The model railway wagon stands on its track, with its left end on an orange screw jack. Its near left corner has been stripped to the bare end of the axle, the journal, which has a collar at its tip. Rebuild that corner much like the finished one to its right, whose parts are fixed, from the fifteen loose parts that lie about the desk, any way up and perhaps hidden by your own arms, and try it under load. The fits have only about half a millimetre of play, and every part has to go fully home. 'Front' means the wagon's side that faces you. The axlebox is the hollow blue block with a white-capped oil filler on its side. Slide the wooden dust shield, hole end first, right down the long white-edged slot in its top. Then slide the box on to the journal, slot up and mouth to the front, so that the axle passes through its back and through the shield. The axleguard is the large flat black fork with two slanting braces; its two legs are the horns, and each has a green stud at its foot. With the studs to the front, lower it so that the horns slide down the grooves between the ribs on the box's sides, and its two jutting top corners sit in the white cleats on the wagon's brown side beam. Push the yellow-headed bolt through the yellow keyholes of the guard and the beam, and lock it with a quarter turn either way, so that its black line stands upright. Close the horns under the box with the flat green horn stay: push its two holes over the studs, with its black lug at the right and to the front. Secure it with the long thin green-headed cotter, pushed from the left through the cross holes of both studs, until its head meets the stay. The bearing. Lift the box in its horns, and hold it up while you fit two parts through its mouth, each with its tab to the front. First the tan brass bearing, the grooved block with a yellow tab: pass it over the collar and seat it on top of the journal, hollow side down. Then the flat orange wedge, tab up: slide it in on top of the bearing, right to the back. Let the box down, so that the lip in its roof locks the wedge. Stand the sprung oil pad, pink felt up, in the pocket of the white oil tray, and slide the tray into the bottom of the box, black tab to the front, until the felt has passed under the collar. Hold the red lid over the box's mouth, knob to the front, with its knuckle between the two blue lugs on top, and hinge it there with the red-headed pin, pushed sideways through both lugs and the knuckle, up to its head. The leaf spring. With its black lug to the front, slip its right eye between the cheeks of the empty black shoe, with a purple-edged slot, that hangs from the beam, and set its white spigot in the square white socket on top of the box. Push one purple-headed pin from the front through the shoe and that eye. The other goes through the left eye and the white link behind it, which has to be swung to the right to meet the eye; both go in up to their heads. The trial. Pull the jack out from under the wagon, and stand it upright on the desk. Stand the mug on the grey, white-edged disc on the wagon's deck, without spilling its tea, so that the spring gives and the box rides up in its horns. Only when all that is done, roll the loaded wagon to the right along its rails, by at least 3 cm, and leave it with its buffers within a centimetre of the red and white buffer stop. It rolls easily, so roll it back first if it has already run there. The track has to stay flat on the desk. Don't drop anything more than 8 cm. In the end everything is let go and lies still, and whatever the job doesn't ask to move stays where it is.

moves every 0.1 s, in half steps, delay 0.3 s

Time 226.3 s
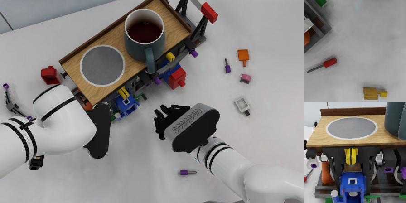C573 R500715310452563561578500562011e591646261 L433714287461592503495501400056e437605254

L493532493
L496526497
L494524499e497536485
L494524499e497540483
L492516490
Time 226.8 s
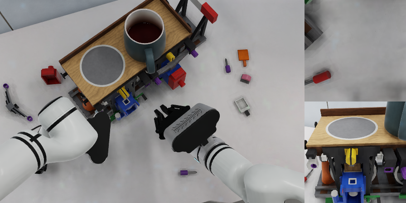C573 R500715310452563561578500562011e591646261 L432728287462592502495500400056e437619251

L499506494
hold
hold
hold
L500502498500500500478
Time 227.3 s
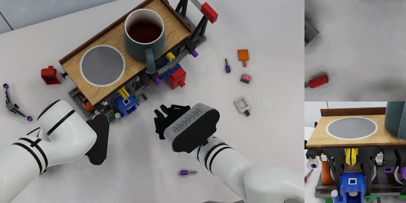C573 R500715310452563561578500562011e591646261 L431731287462592502495500400056e437624249

L500502498500500500478
L502500500500500500486
L502500500498500500490
L500500498498500500490
L502502498500500498490
L500480500
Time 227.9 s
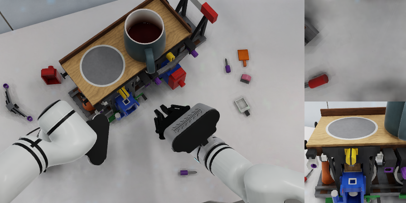C573 R500715310452563561578500562011e591646261 L431731287461592502495500400044e437625249

L500460500
L517440497493500484490
L540432491484500466490
L557438488477498449490e457474490
L570448483475496438490e474494489
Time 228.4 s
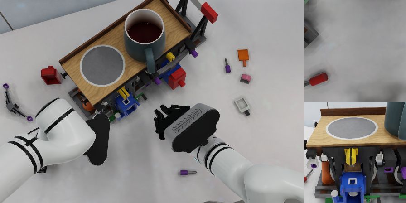C573 R500715310452563561578500562011e591646261 L432728286463593502494500400044e435622249

L573460477478490433490
L581464480483486430490
L580472486489482429490
L583478489495478430490
L584488497502468433490
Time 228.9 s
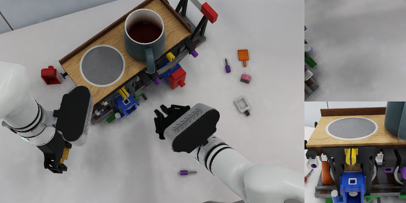C573 R500715310452563561578500562011e591646261 L452713282517597483489484402044e427618247

L581496503506462434490
L571508511513454441490
L570518517513446450490
L562530526516438458490
L559542533512432466490
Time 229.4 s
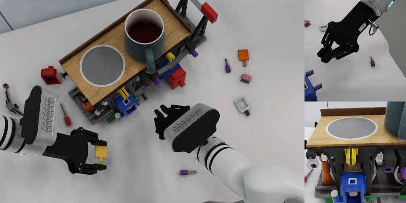C573 R500715310452563561578500562011e591646261 L474708283573568497506490401044e424631237

L554548538509428473490
L551554542506428481490e600580386
L540554536502444488490
L534550527499460492490
L519538516499478496490
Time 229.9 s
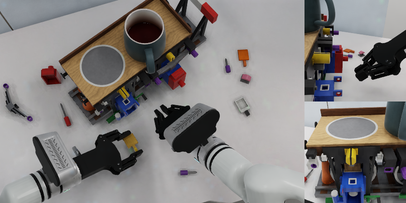C573 R500715310452563561578500562011e591646261 L488718292576541551558493419044e427654208

L514532503498494498490
L504520501
L506510501
L504502503
Le491498504
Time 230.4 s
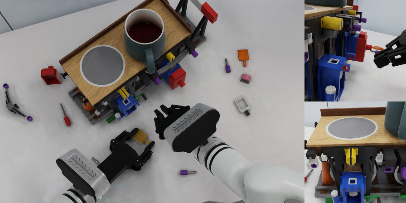C573 R500715310452563561578500562011e591646261 L493729297562539568576491435044e443661201

hold
L493502503
L494502501
hold
hold
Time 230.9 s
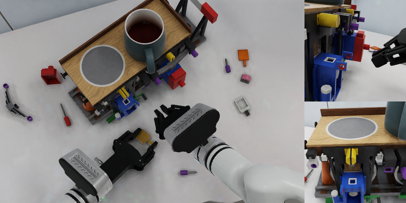C573 R500715310452563561578500562011e591646261 L494729297563538568575490435044e443661203

hold
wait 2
R508504479500494500514
R514508458498490498514
R527518430497486495509
R533520412497484495500e551504442
